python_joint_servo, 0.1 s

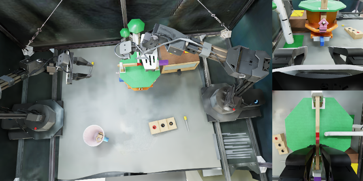R joints -25 8 -15 5 88 -21, 157 -72 262, -2 16 -99, 100 -3 -3, 7. L joints 69 -9 55 91 -65 -48, 191 188 173, -6 -95 -31, -100 6 1, 45. Camera -184 -12 1019, 28 -1 -96, -9 -100 -1
right.servo_j([-0.428, 0.140, -0.261, 0.087, 1.534, -0.373])
right.gripper.move(0.007)
left.servo_j([1.198, -0.162, 0.963, 1.591, -1.131, -0.834])
left.gripper.move(0.045)

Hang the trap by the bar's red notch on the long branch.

right.servo_j([-0.446, 0.142, -0.288, 0.081, 1.524, -0.384])
right.gripper.move(0.000)
left.servo_j([1.198, -0.162, 0.962, 1.591, -1.131, -0.834])
left.gripper.move(0.046)
